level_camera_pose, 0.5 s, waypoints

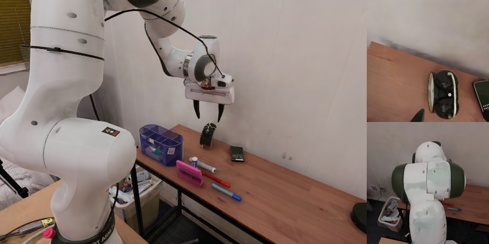R 112 448 864, 7 98 17, 93 0 -37, 83. Camera 616, 0 48 88, 100 0 0
R528612466507598517593500463083

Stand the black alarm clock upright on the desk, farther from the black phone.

done
